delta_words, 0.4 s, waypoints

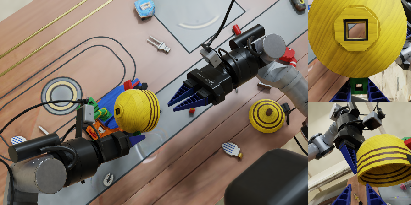R 47 969 343, -82 -19 -53, -55 47 69, 21. L -37 985 267, 68 57 47, 63 -77 3, 22. Camera 1201, 0 94 34, 100 0 0

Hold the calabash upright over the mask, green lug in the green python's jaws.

R right 0 tipaway 0 close 1 L right 4 up 6 away 13 tipaway 1 tipright 1 close 22
